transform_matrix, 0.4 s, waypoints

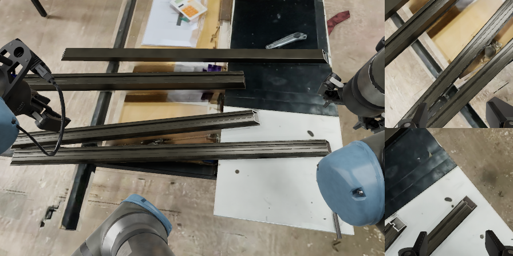R 399 -246 288, 26 -10 -96, -60 -80 -8, 70. L 339 377 299, 30 -7 -95, -57 -81 -11, 69. Camera 78 7 806, 44 10 -89, 12 -99 -6
right matrix: 0.757 -0.598 0.262 0.399 -0.594 -0.798 -0.104 -0.246 0.271 -0.077 -0.959 0.288; gripper: 0.070
left matrix: 0.764 -0.574 0.295 0.339 -0.581 -0.811 -0.075 0.377 0.282 -0.115 -0.952 0.299; gripper: 0.069

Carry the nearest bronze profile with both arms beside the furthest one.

right matrix: 0.428 -0.899 0.090 0.409 -0.899 -0.434 -0.065 -0.217 0.098 -0.053 -0.994 0.183
left matrix: 0.427 -0.897 0.112 0.326 -0.898 -0.435 -0.061 0.403 0.103 -0.075 -0.992 0.187; gripper: 0.070
